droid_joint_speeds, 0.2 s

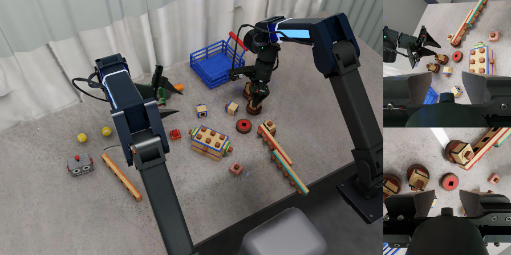R joints -1 140 107 -67 -16 -53, 414 -217 100, -19 29 -94, -74 58 33, 46. L joints -7 142 127 -82 58 -23, 433 52 236, -21 -82 -53, -46 56 -69, 45. Camera -169 354 1037, 51 -29 -81, -51 -86 -1

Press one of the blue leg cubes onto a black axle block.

[0.23, 0.06, 0.17, 0.14, 0.37, 0.75, 0.45, 0.00, 0.00, 0.00, 0.00, 0.00, 0.00, 0.44]
